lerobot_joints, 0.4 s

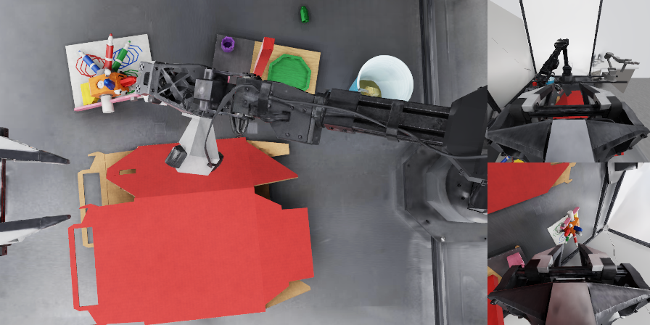R joints -16 19 8 -13 19 -87, 168 83 123, 24 65 -72, 5 73 68, 34. L joints 0 -54 66 1 -16 -1, 3 166 318, 1 -100 4, -100 -1 2, 57. Camera 1 -9 867, 6 -7 -100, -2 -100 7
{"right_j1.pos": -16.2, "right_j2.pos": 19.1, "right_j3.pos": 7.7, "right_j4.pos": -13.1, "right_j5.pos": 19.1, "right_j6.pos": -87.3, "right_grip.pos": 60, "left_j1.pos": 0.0, "left_j2.pos": -53.9, "left_j3.pos": 66.4, "left_j4.pos": 0.6, "left_j5.pos": -15.6, "left_j6.pos": -1.3, "left_grip.pos": 100}

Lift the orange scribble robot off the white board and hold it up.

{"right_j1.pos": -18.0, "right_j2.pos": 26.9, "right_j3.pos": -3.9, "right_j4.pos": -14.8, "right_j5.pos": 23.6, "right_j6.pos": -94.5, "right_grip.pos": 55, "left_j1.pos": 0.0, "left_j2.pos": -53.9, "left_j3.pos": 66.4, "left_j4.pos": 0.6, "left_j5.pos": -15.6, "left_j6.pos": -1.3, "left_grip.pos": 100}
